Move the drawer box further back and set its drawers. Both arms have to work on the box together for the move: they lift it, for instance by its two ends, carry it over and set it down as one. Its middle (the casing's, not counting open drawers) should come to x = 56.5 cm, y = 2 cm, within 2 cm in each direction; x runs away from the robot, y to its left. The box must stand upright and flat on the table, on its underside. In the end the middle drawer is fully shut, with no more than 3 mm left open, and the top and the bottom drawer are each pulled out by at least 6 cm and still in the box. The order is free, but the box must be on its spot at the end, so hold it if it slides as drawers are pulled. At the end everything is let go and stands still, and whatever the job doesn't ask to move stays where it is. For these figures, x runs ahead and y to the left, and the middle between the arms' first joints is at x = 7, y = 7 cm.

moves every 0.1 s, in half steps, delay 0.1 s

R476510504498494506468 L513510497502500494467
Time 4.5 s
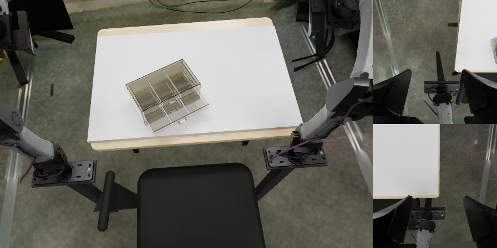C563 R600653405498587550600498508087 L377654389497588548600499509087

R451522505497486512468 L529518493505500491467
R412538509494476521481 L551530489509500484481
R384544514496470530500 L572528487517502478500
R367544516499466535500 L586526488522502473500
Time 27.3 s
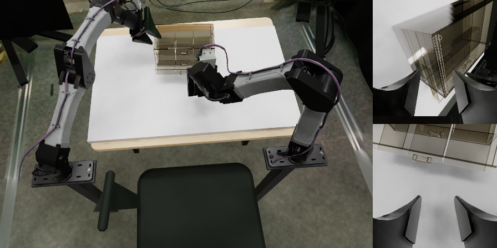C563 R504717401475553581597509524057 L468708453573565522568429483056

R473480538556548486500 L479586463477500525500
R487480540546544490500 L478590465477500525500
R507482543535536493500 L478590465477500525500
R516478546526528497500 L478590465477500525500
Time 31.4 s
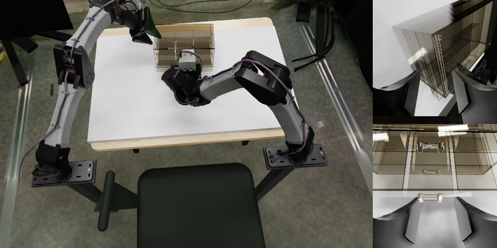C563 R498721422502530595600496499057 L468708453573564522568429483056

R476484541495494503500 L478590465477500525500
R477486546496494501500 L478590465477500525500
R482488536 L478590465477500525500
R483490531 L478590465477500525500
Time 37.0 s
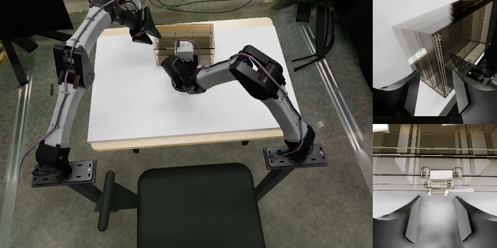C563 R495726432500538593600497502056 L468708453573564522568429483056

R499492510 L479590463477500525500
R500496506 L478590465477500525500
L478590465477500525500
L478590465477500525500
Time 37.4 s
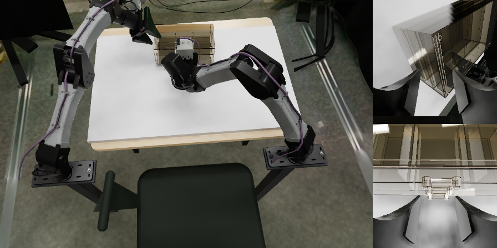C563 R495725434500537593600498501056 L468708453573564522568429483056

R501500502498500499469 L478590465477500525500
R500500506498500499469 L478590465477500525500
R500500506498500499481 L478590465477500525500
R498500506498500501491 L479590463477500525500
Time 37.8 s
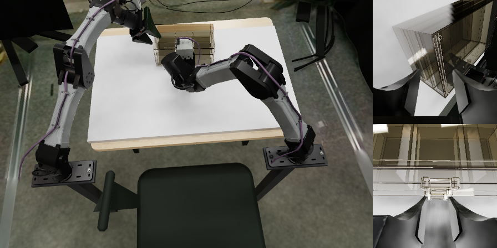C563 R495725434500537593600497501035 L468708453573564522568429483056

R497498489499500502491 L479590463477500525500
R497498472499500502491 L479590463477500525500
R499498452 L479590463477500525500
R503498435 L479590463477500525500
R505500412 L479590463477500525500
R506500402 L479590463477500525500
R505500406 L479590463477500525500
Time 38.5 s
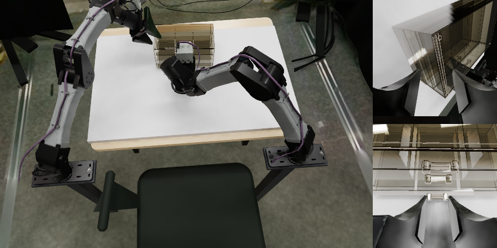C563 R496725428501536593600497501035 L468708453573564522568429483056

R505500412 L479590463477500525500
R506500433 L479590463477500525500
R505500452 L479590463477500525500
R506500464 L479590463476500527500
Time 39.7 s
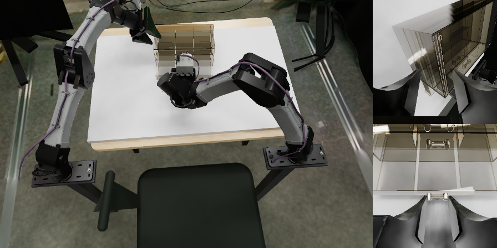C563 R496725416501536593600498500035 L468708453573564522568429483056

R505500504 L478590465477500525500
R503500503 L478590465477500525500
R503500503 L479590463477500525500
L478590465477500525500
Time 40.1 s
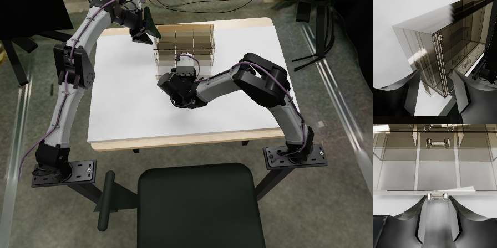C563 R496725415500537593600498500035 L468708453573564522568429483056

L478590465477500525500
R500498500499498498521 L478590465477500525500
R500498500499498498521 L478590465477500525500
R499484487501500498516 L478590465477500525500
R499466481 L478590465477500525500
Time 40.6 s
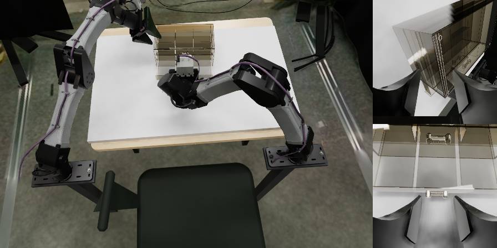C563 R496726415500539592600496502054 L468708453573564522568429483056

R500434492505504504500 L478590465477500525500
R497408503507504504500 L478590465477500525500
R497406534507504504500 L478590465477500525500
R493414562507504504500 L478590465477500525500
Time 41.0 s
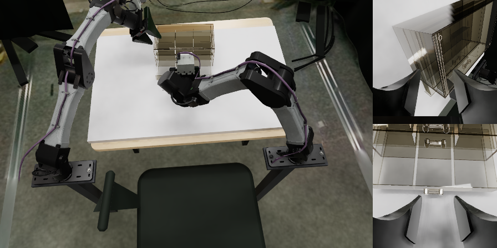C563 R497720413500540592600495502055 L468708453573564522568429483056

R491436578507502504500 L478590465477500525500
R498458582 L478590465477500525500
R493470571 L479590463477500525500
R483474553506498500500 L478590465477500525500
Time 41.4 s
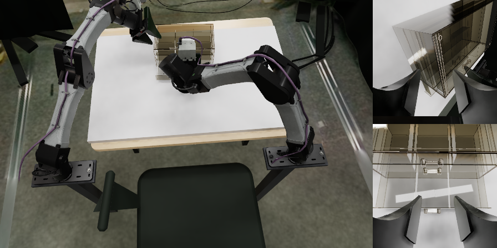C563 R498712422501540592600497500055 L468708453573564522568429483056

R477478546506498502500 L478590465477500525500
R478486544506498500500 L478590465477500525500
R484494543 L478590465477500525500
R487502540 L478590465477500525500
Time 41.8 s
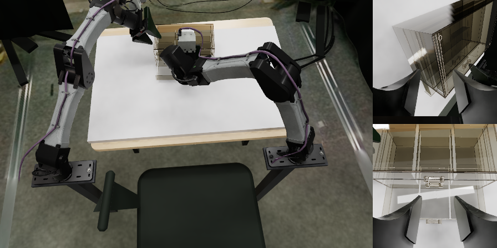C563 R497708427499539592600498501055 L468708453573564522568429483056

R488506538 L478590465477500525500
R486504538 L479590463477500525500
R486502538 L478590465477500525500
R486502536 L478590465477500525500
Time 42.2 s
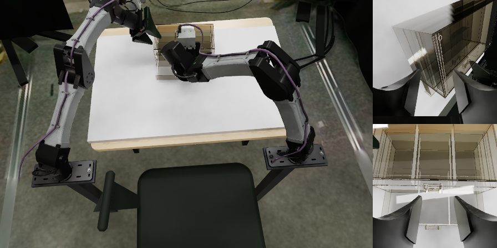C563 R497708430499540592600497502055 L468708453573564522568429483056

R486504529 L479590463477500525500
R485504525 L478590465477500525500
R485506523 L479590463477500525500
R486506521 L478590465477500525500
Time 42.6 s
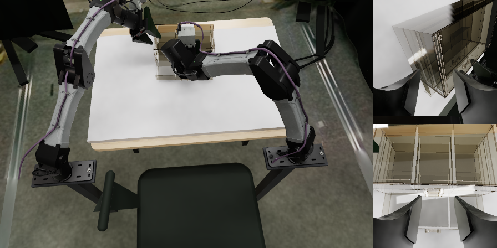C563 R497707431499540592600497502055 L468708453573564522568429483056

R486506521 L478590465477500525500
R486506521 L478590465477500525500
R491504518 L479590463477500525500
R496498514506502502500 L478590465477500525500
R497490510505504504500 L478590465477500525500
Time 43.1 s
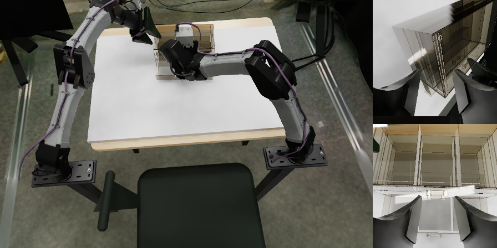C563 R496709433499540592600496503055 L468708453573564522568429483056

R498490506 L478590465477500525500
R501494504 L479590463477500525500
R504500501 L478590465477500525500
R504502499 L478590465477500525500
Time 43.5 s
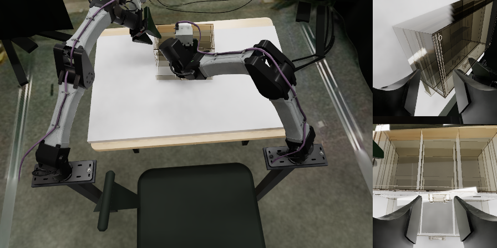C563 R495708434499538593600498502055 L468708453573564522568429483056

R502502499 L478590465477500525500
L478590465477500525500
L478590465477500525500
R500502500498500499470 L479590463477500525500
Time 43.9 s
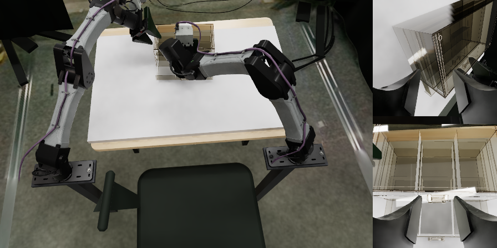C563 R495708434500537593600497501055 L468708453573564522568429483056

R499502502498500499470 L478590465477500525500
R500502500498500499482 L478590465477500525500
R498502499498498501491 L479590463477500525500
R498502483498498501491 L479590463477500525500
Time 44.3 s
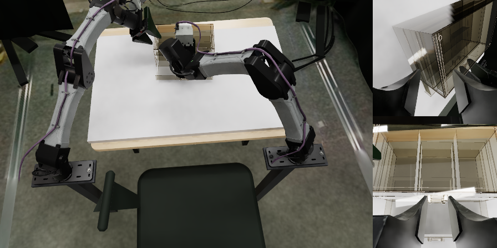C563 R495708434501537593600497501035 L468708453573564522568429483056

R501500467498498501491 L478590465477500525500
R500500446 L479590463477500525500
R505502427 L478590465477500525500
R506502408 L478590465477500525500
R507504405 L478590465477500525500
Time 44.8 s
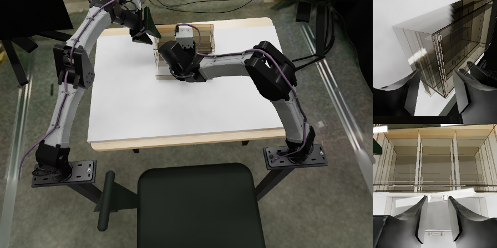C563 R495708429501536593600497500035 L468708453573564522568429483056

R508504411 L478590465477500525500
R506504417 L478590465477500525500
R507504438 L478590465477500525500
R508504457 L478590465477500525500
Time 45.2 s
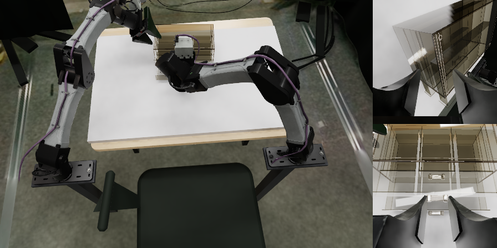C563 R495708421502536593600497499035 L468708453573564522568429483056

R508502469 L478590465477500525500
R508504471 L478590465477500525500
R508504471 L478590465477500525500
R508504471 L478590465477500525500
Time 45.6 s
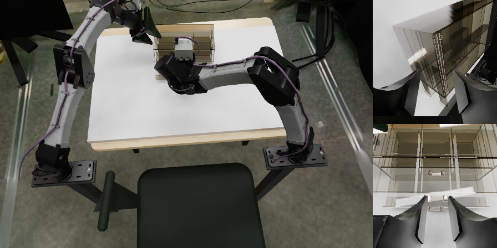C563 R495708419502536593600497499035 L468708453573564522568429483056

R508502477 L478590465477500525500
R508502488 L478590465477500525500
R507502496 L478590465477500525500
R506500500 L478590465477500525500
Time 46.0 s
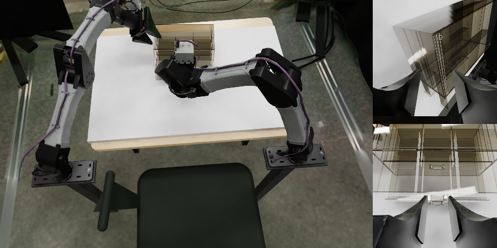C563 R495708416500536593600499500035 L468708453573564522568429483056

R506500502 L478590465477500525500
L478590465477500525500
L478590465477500525500
L478590465477500525500
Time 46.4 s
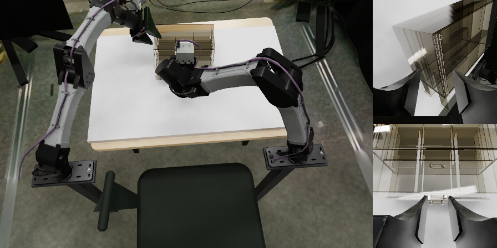C563 R495708415500537593600499501035 L468708453573564522568429483056

R500500500501498496521 L489554472485502517500
R498498499501500496521 L502518478492504506500
R499496489501500498516 L496502478492504506500
R495488482 L490486475490504508500
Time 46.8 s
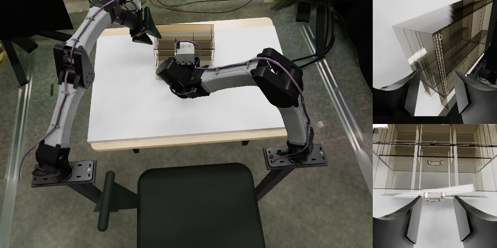C563 R497710414501540592600495501054 L468708453573564522568429483056

R492474469505502504500 L471466471490504508500
R489462456507502506500 L453452468492504506500
R489452458508504508500 L442458461488504505500
R496446470510506509500 L436460462489504503500
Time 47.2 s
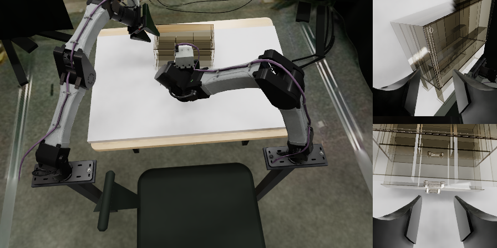C563 R497709408499542591600493504054 L466703451572566521569430483056

R498454491510510509500 L452456470494504500500
R497462503512510509500 L472452472
R494466509512510509500 L491448471501506496500
R489466511514508510500 L499446473501506496500
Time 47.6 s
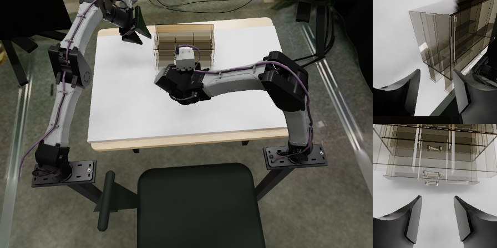C563 R498707405499543590600492504054 L458706450569570517572432488056

R487464511514508510500 L503442480505506495500
R484464512515508512500 L505440491510506492500
R485466510513506512500 L503446488508504494500
R487476509510504509500 L501458488504504495500
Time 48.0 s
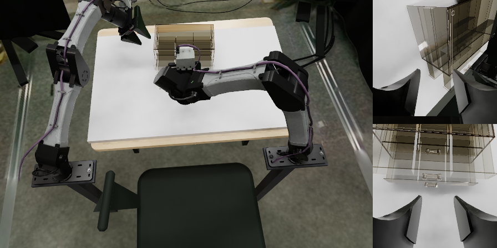C563 R498705405501541591600493502054 L458702449570569518572431486056

R490486506506502508500 L501480490
R491490504503502505500 L500506494
R493496502 L500522494491500502500
R496500501 L501524498493500502500
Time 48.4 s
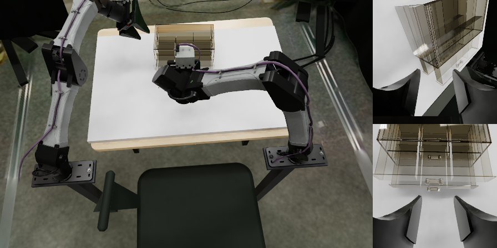C563 R496701406501537593600498500054 L459695447572567519570430483056

R501508498 L499522502
R502510499 L501524504
R502510499 L499530502493500502500
R501510498 L500530500493500502500
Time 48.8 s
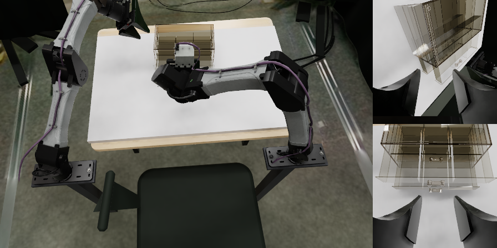C563 R496701406501537593600498500054 L459696447572567518570430483056

R502510499 L500518500
R502510499
R501510498 L499492502
R502510499 L499492504
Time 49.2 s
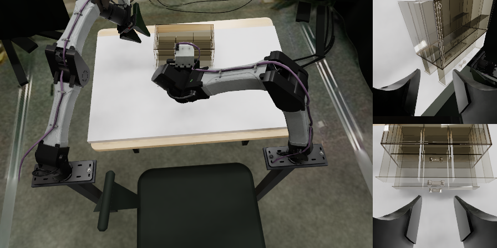C563 R496701406501537593600498500054 L459699447571568516570430486056

R502510499 L499492502
R501508498 L499492502
R502508499 L499496502
R501508498 L499496502
R501508498 L499496502
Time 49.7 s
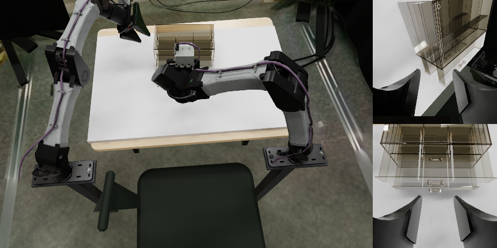C563 R496701406501537593600498500054 L459698447571568517570430485056

R501508498
R500506500
R500506500
R500506500 L501504498
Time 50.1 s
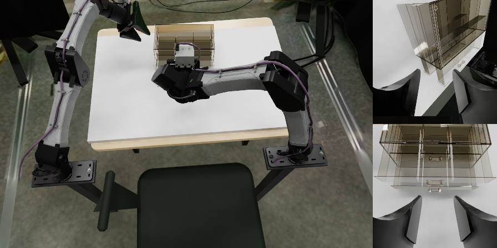C563 R496701406501537593600497500054 L459697448572568518570430484056

R498504499 L501506498
L500506500
L498506499
L500506500
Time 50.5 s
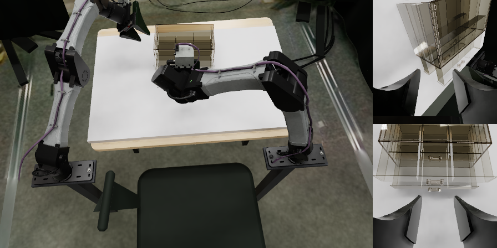C563 R496702406501537593600496500054 L459697447572568518570430484056

L500508500
L500506500
L500506500
L500504500
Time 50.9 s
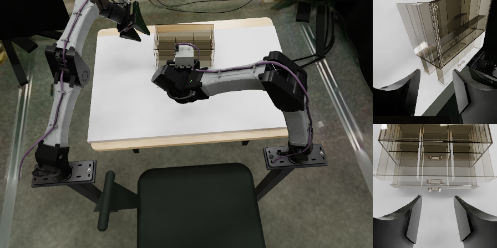C563 R496702406501538593600497500054 L459697447572568517570430484056

hold
hold
hold
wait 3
L499498502
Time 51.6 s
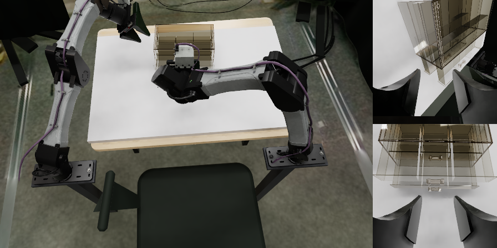C563 R496702406501538593600497500054 L459698447571568516570430485056

L499494504
L501492504
L501490504
L501490504
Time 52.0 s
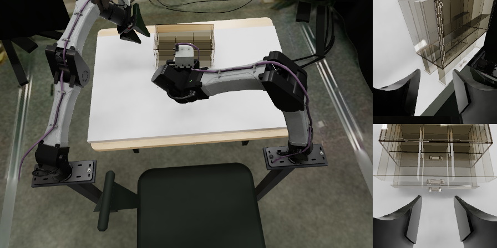C563 R496702406501538593600497500054 L459699447571569516570430486056

L501490504
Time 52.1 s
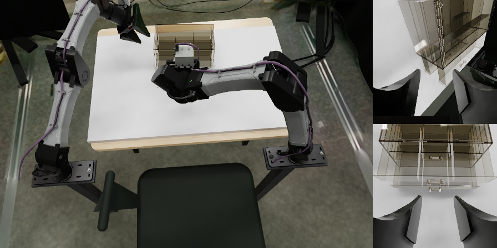C563 R496702406501538593600497500054 L459699447571568516570430486056

done
